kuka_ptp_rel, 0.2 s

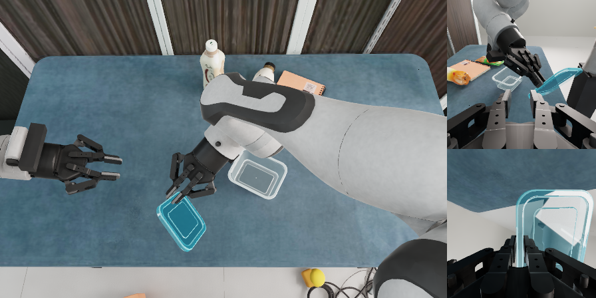R joints -12 28 36 -117 43 110 -15, 398 111 173, -58 65 -50, -63 -74 -23, 10. L joints 0 12 30 -131 -60 85 103, 439 247 230, 2 -94 -33, -100 -3 1, 27. Camera 198 -20 873, 41 3 -91, 3 -100 -2

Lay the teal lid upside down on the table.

R: PTP_REL {A1 -2.39, A2 2.06, A3 -0.14, A4 -0.03, A5 4.91, A6 -1.57, A7 0.49}
R: GRIP(0.3)
L: PTP_REL {A1 0.04, A2 1.74, A3 -1.43, A4 -0.56, A5 -3.06, A6 -1.75, A7 1.43}
L: GRIP(27.4)
